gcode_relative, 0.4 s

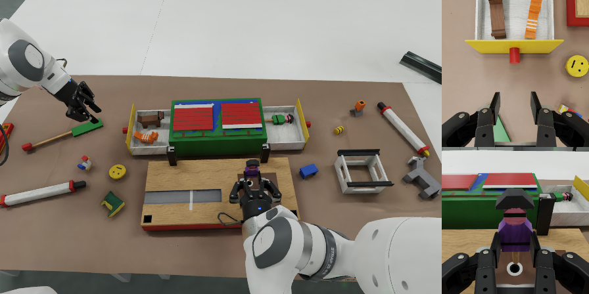R 397 -84 119, 96 6 -26, 6 -100 0, 37. L 597 421 129, 3 -37 -93, -100 -8 0, 45. Camera -2 -10 827, 57 2 -82, 4 -100 0

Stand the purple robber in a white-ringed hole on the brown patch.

T1 G91 G1 X0.3 Y-0.8 Z-0.6 A0.0 B0.0 C0.0 S0.0
T2 G91 G1 X0.0 Y0.0 Z0.0 A0.0 B0.0 C0.0 S44.0
